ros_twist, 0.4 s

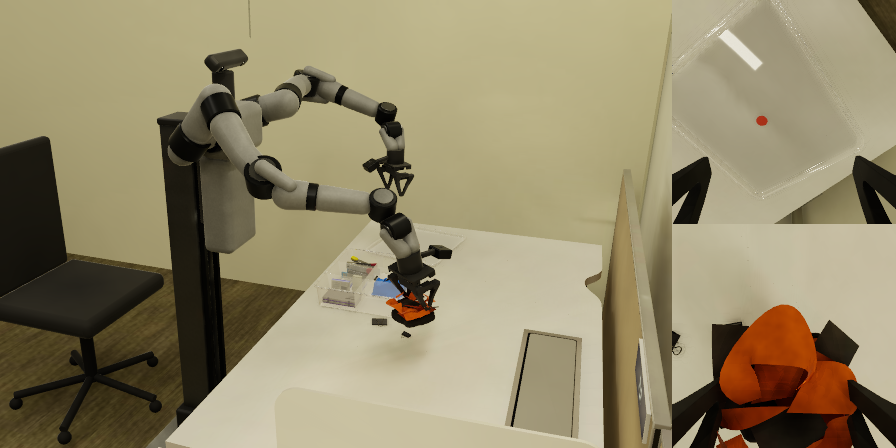R 604 -218 131, 16 20 -97, 79 -61 0, 73. L 362 413 196, 0 0 -100, -71 70 0, 89. Camera 943 -1638 850, -34 88 -34, 93 36 0

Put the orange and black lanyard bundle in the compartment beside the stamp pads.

right_twist: {linear: {x: -0.004, y: 0.002, z: 0.000}, angular: {x: -0.01, y: 0.00, z: 0.02}}
right_gripper: {position: 0.062}
left_twist: {linear: {x: 0.000, y: 0.000, z: 0.000}, angular: {x: 0.00, y: 0.00, z: 0.00}}
left_gripper: {position: 0.089}
